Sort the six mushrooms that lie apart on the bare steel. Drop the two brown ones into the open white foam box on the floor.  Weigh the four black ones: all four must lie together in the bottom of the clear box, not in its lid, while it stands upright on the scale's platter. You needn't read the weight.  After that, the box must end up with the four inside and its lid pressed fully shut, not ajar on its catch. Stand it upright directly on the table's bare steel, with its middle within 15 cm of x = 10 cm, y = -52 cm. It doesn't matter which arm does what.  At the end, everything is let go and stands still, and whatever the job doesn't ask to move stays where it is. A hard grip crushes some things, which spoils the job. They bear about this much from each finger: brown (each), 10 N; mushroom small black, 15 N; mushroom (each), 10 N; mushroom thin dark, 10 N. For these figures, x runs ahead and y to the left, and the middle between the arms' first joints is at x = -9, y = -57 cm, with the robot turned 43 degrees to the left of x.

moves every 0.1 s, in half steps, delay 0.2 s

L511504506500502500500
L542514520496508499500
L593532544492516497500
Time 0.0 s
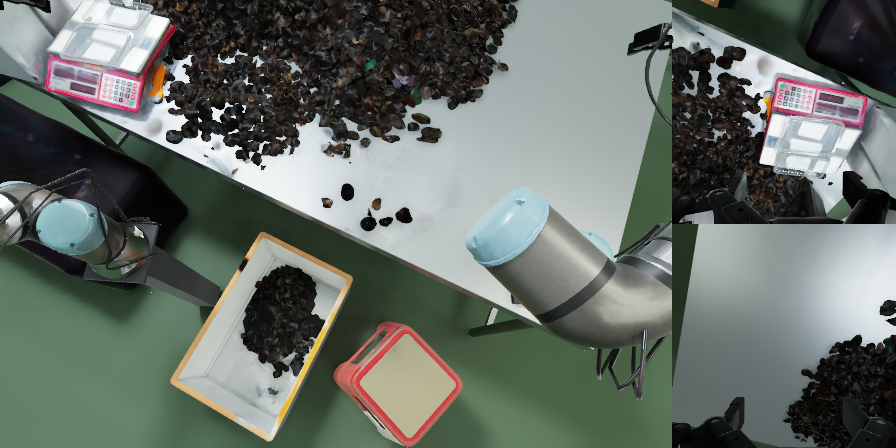C571 R658649393501588547400499504088 L349646413501587549400499504087

L657556565486526497500
L728580574480536497500
L697568559482530498500
L750590550477536500500
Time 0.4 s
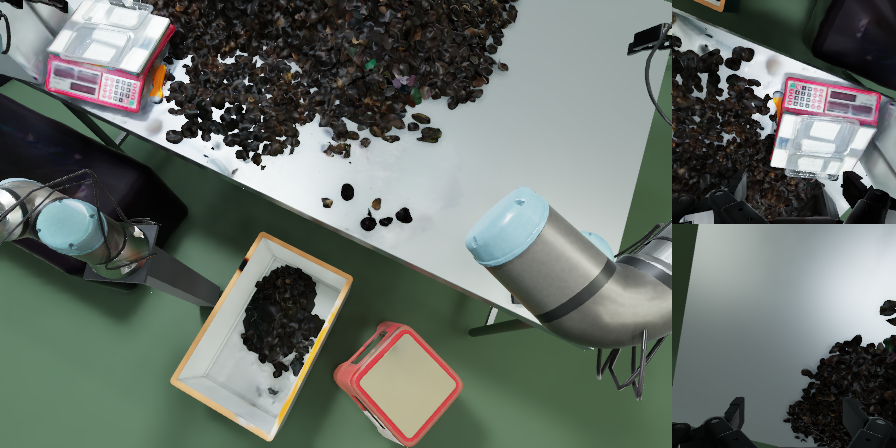C571 R658649393501588547400499504088 L361651418505589545401500512087

L689568531483528500500
L750596516479536501500
L694576507484528501500
L763608484479538504500
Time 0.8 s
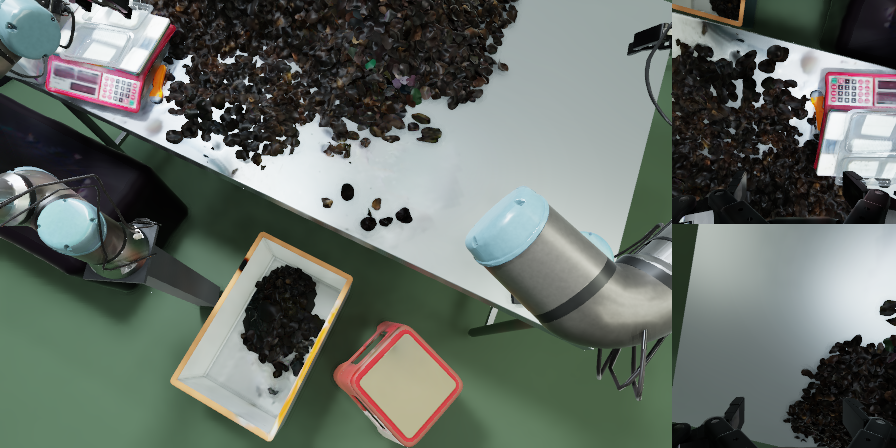C571 R658649393501588547400499504088 L388660424511593536403502525087

L707586480484528504500
L771622446479538507500
L710596449483530505500
L766632406480538508500
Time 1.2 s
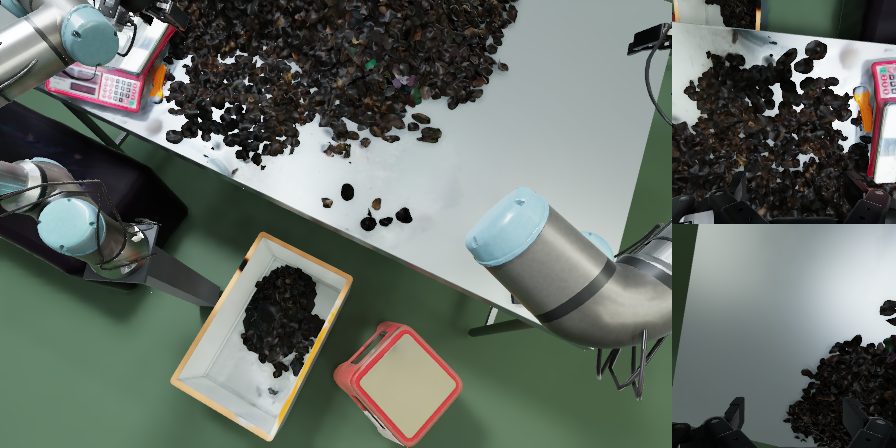C571 R658649393501588547400499504088 L416672423514595527408503538087

L705602418484530507500
L751638371480538511500
L691608392486528508500
L724642341483536514500
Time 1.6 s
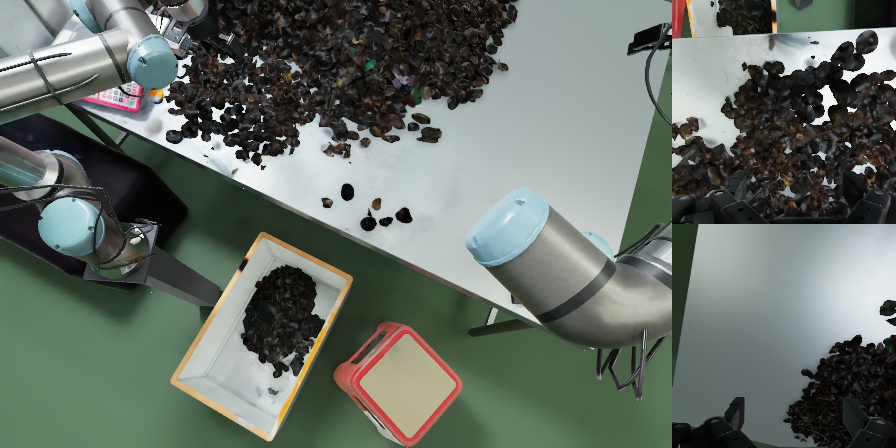C571 R658649393501588547400499504088 L444686414514597518414503551087

L667610371487528510500
L691640323486534514500
L641606361489526511500
L654630320488530514500
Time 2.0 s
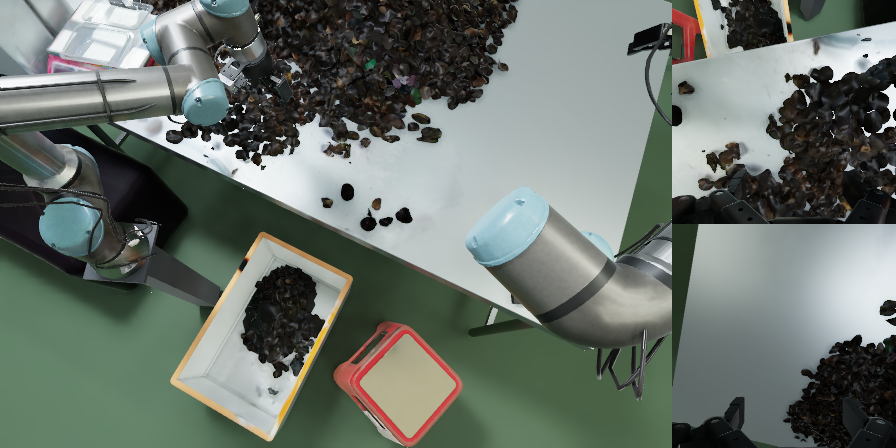C571 R658649393501588547400499504088 L468701397511599510421503561087

L611598362491522511500
L616618329491526514500
L607622318491526514500
L596620318491526514500
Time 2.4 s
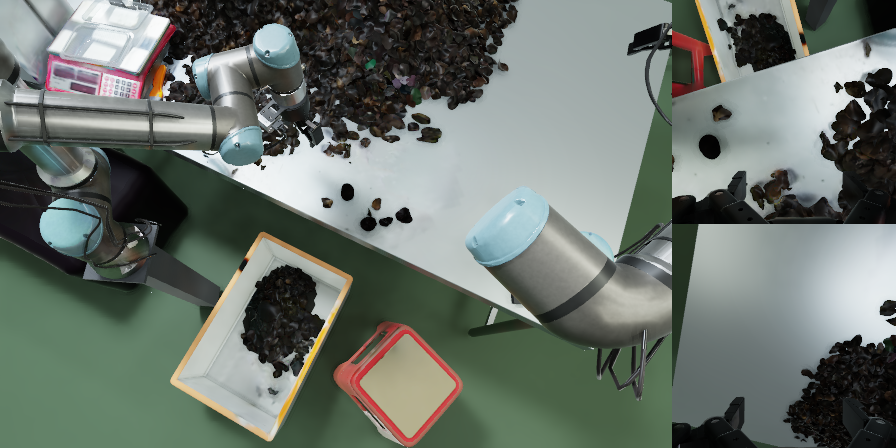C571 R658649393501588547400499504088 L485715379506600504428502570087

L574600347494522511500
L548570392497516508500
L528542434497510506500
L515522466
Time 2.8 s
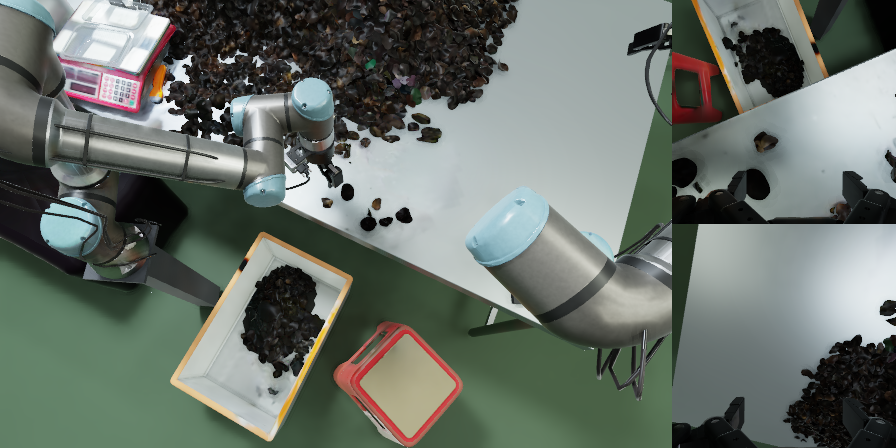C571 R658649393501588547400499504088 L495729359501600501436500577087

L509510483
L504504493
L503502497
hold
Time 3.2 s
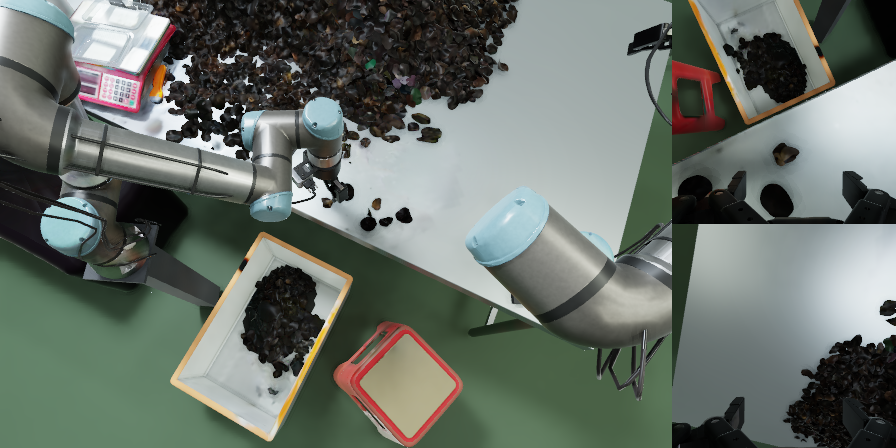C571 R658649393501588547400499504088 L497731354500600500438500578087

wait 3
L503540497
L500614492
L497652489
L495636489
